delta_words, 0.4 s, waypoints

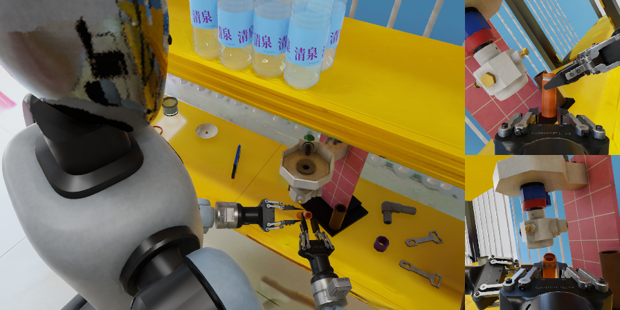R 206 831 581, -11 -9 99, 98 14 12, 22. L 195 863 606, 98 14 11, 1 57 -82, 29. Camera 924, 0 71 70, 100 0 0

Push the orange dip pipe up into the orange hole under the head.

R right 0 tipaway 0 close 8 L down 2 near 1 tipaway 0 close 15
